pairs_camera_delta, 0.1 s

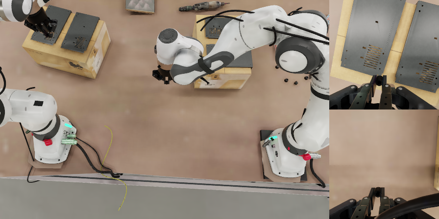R 10 -137 1268, 0 36 93, 100 1 -1, 15. L -504 -328 1139, -2 33 94, 100 2 1, 16. Camera 1205, 1 -33 -94

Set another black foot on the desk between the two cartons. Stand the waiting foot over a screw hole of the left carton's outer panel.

R: position x=-10 y=+9 z=+20 rotation rx=+1.5 ry=-0.4 rz=+1.2 grip=-14 | L: position x=-4 y=-4 z=+12 rotation rx=-0.1 ry=+0.8 rz=+1.0 grip=-16
